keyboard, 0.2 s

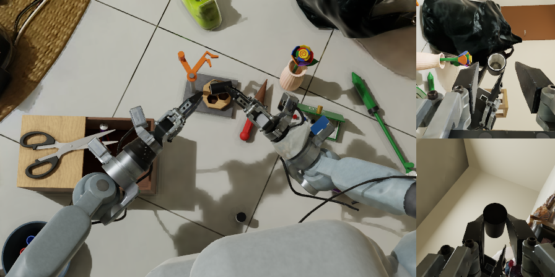R 44 1155 303, -75 -38 54, -8 86 50, 23. L -20 1153 282, 71 1 71, 2 -100 0, 38. Camera 1435, 0 99 17, 100 0 0

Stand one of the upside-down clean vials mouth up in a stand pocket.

R> w1 x23
